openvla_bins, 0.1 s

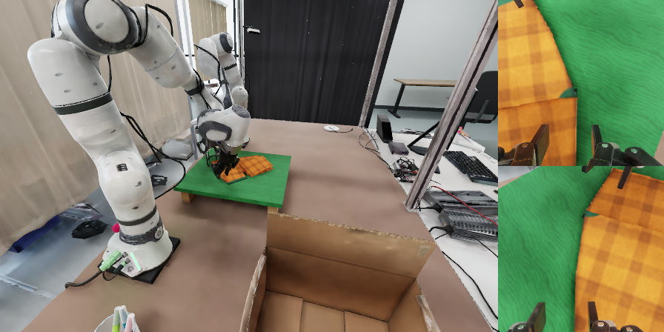R -122 39 972, -27 65 71, 75 -32 58, 44. L -195 -38 1105, 6 98 20, -98 10 -16, 44. Camera 649, 0 -87 -49

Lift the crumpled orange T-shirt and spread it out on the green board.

130 129 129 128 129 129 128 128 128 128 128 128 128 128
